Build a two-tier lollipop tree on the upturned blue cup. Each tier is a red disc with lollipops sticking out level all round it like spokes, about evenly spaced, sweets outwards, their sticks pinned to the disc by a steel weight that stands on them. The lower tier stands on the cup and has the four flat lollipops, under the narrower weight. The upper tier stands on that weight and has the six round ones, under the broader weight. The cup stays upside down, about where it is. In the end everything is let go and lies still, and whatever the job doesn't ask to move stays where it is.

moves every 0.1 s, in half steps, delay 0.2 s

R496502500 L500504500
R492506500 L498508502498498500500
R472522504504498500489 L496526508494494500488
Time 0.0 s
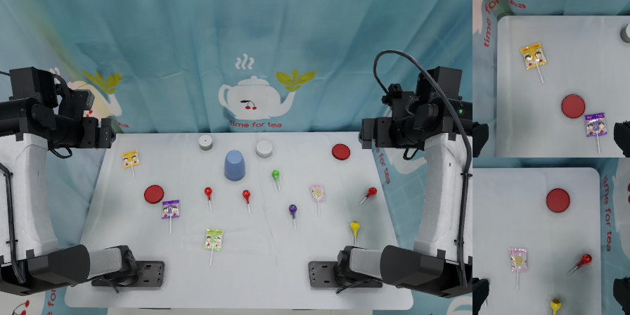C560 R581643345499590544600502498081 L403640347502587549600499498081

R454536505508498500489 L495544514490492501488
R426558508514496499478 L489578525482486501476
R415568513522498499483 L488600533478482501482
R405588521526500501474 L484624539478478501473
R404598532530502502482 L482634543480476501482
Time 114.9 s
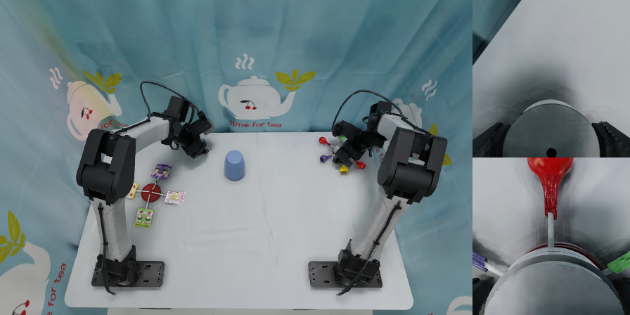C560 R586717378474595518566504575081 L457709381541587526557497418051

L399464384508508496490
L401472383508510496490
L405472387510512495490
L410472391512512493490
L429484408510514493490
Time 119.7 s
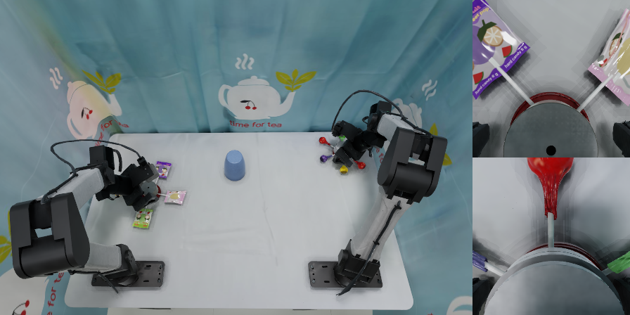C560 R586717378474595518566504575081 L419709341544585529555500417080

L500502498496500504500
L496516496493500510500
L492530498491498515500
L492534498491498515500
L490534499493498512500
L490522499497496510500
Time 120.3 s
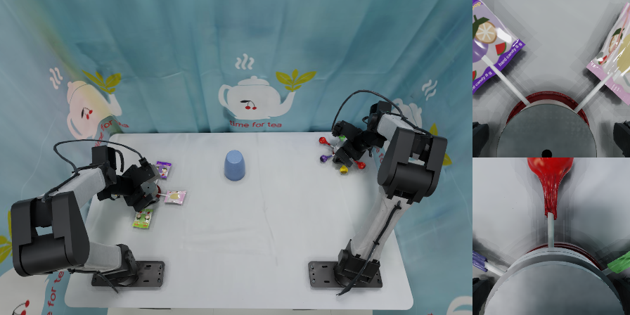C560 R586717378474595518566504575081 L420712341542587526554499416081

L492514500496498508500
L494510502498498506500
L494508502498498506500
L494506502
L494506500496498504500
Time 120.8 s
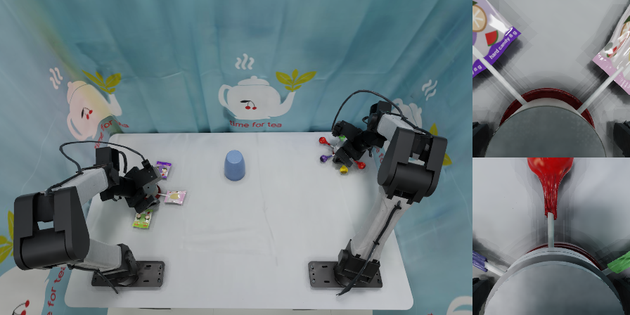C560 R586717378474595518566504575081 L419714340540588526554500416081

L496506498
L496504500
hold
hold
hold
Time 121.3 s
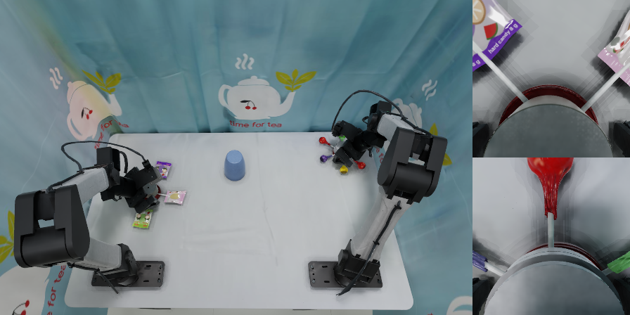C560 R586717378474595518566504575081 L419715340538589525555500417081

L500498504
L500498504
L500496504
L500496504
L500496504
L500496504
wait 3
R500500500500500500460 L500498500502500500460
R500500500500500500460 L500498500502500500460
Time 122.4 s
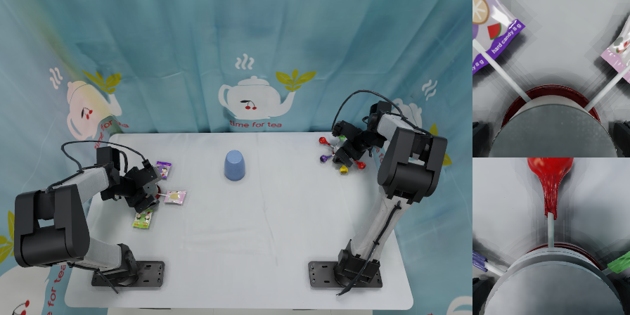C560 R586717378474595518566504575081 L418715341538589525555500417081

R500500500500500500460 L500498500500500500460
R500500500500500500460 L500500500500500500460
R492500506500500500460 L508496504500500500460
R485498513 L515492509
R487488511 L513474509
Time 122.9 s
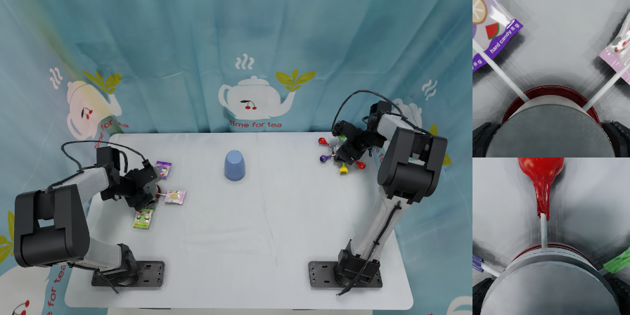C560 R586717378474595519566503575065 L418715340538589525555500417065

R491480511 L506456508
R492460504 L505424510
R494440500 L511398509
R492414496 L533378510
R488386497508500498490 L552372505
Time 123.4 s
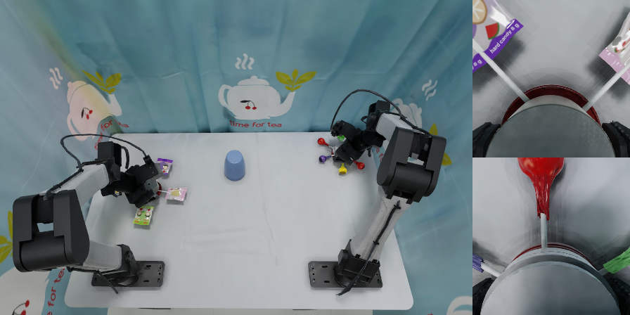C560 R585716377474595516566505575065 L420708342537590524555500416065

R476362495512500497490 L580380503494498498490
R466350496514500497490 L595390507492494498490
R449352487512502499490 L607412512492492498490
R437360478508502502490 L607432520492488498490
R424370472506502502490 L608464528492486500490
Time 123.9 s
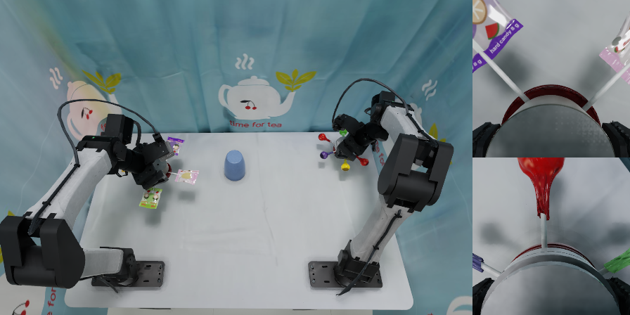C560 R581701374475595516566505575065 L435684347538589526550503414065

R416372473 L608484534492484500490
R413382477506504500490 L608494540496484500490
R413390483506506500490 L611492548502486500490
R413408491508508500490 L613490554506486498490
R414424497508508502490 L618492559508488498490
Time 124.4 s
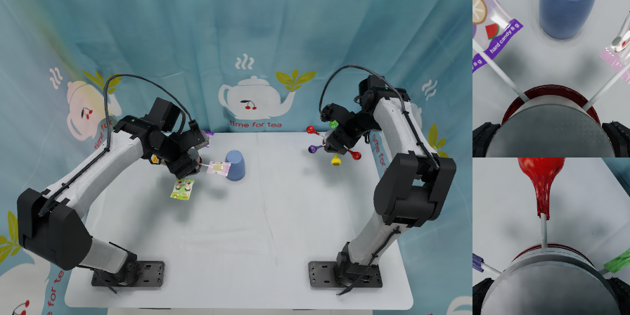C560 R563681368474596514563506577065 L462679350537591519551498414065

R416440507508510502490 L613500558510488497490
R417448517510510501490 L607510556510488495490
R427454526512510501490 L585518547510490495490
R434462532512510501490 L567520542510490495490
R452472535510510501490 L542516538510492495490
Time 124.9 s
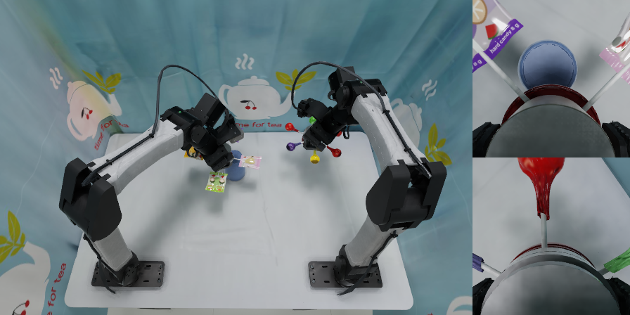C560 R547675366475596513563506577065 L482681355536591519552498415065

R464478536508508502490 L528510534512492495490
R478480531510508501490 L520500531512494493490
R486476529510506501490 L516496529512496493490
R489474525512504501490 L513498523510498495490
R491474525512502503490 L509498520510498497490
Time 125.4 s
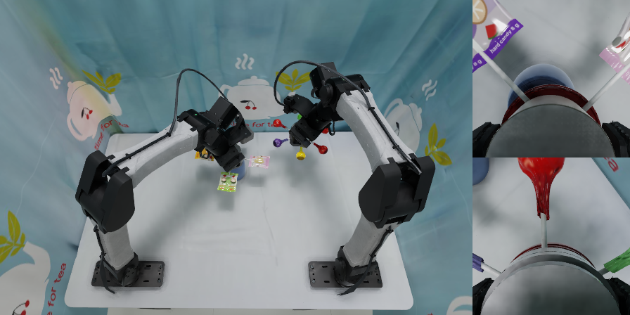C560 R539674368476596513566506575065 L488686358535591521555498416065

R493476522512502503490 L509500518508498498490
R493476522512502503490 L507500518508498498490
R493476522512502503490 L507500518508498498490
R493478522512502503490 L507500514506498498490
R493482518510500501490 L505502510
